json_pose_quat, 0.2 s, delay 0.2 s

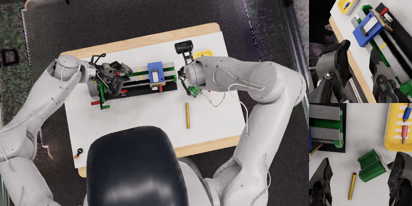R 440 -258 141, 30 2 -95, 6 -100 0, 83. L 453 -7 213, -9 -84 -53, -63 46 -62, 24. Camera 155 -49 1361, 14 -3 -99, -20 -98 0
{"right": {"position": [0.440, -0.258, 0.141], "rotation": [0.005, -0.988, -0.029, -0.152], "gripper": 0.083}, "left": {"position": [0.453, -0.007, 0.213], "rotation": [0.200, 0.276, -0.830, 0.441], "gripper": 0.024}}

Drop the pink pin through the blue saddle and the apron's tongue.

{"right": {"position": [0.457, -0.310, 0.129], "rotation": [0.000, -0.995, -0.041, -0.094], "gripper": 0.082}, "left": {"position": [0.453, -0.007, 0.212]}}
